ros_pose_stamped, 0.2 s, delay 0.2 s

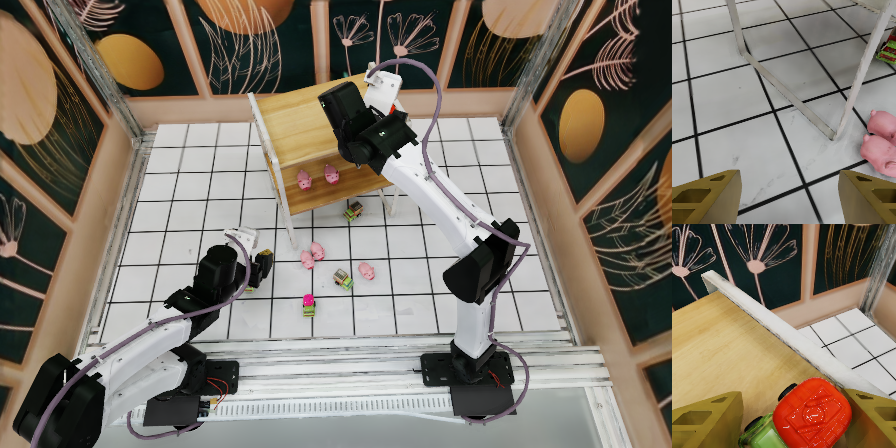R 440 -126 364, 83 -39 -39, -43 -90 -1, 49. L 265 166 109, 80 -32 -50, -37 -93 1, 49. Camera -178 -9 967, 51 -2 -86, -3 -100 0
right_pose: {position: {x: 0.4400, y: -0.1261, z: 0.3637}, orientation: {x: 0.814, y: -0.186, z: 0.539, w: 0.114}}
right_gripper: {position: 0.0486}
left_pose: {position: {x: 0.2649, y: 0.1660, z: 0.1090}, orientation: {x: 0.851, y: -0.159, z: 0.490, w: 0.098}}
left_gripper: {position: 0.0486}

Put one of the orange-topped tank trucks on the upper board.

right_pose: {position: {x: 0.4437, y: -0.1172, z: 0.3547}, orientation: {x: 0.824, y: -0.167, z: 0.531, w: 0.106}}
right_gripper: {position: 0.0652}
left_pose: {position: {x: 0.2649, y: 0.1660, z: 0.1088}, orientation: {x: 0.852, y: -0.158, z: 0.490, w: 0.097}}
left_gripper: {position: 0.0494}
